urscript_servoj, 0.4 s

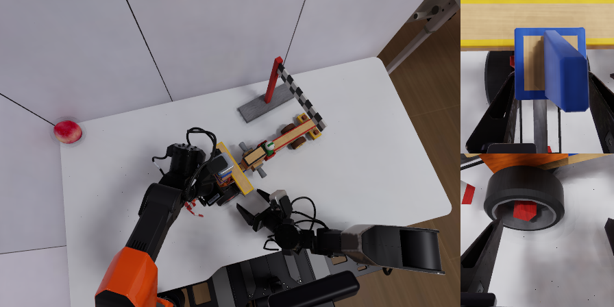R joints 69 110 -30 -55 -35 43, 238 13 67, 79 48 -39, 30 -84 -44, 85. L joints -31 105 -86 41 -23 36, 304 79 133, 14 -55 -82, -95 -31 5, 52. Camera 177 86 823, 27 -7 -96, -26 -97 0
servoj([1.1957, 1.9115, -0.5292, -0.9535, -0.6090, 0.7420]) # right
rq_move(22) # right
servoj([-0.5399, 1.8322, -1.5020, 0.7228, -0.3949, 0.6221]) # left
rq_move(112) # left

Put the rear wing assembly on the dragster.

servoj([1.2322, 1.7891, -0.7040, -0.7104, -0.7344, 0.5847]) # right
rq_move(103) # right
servoj([-0.5224, 1.7988, -1.5493, 0.7427, -0.4135, 0.6349]) # left
rq_move(107) # left
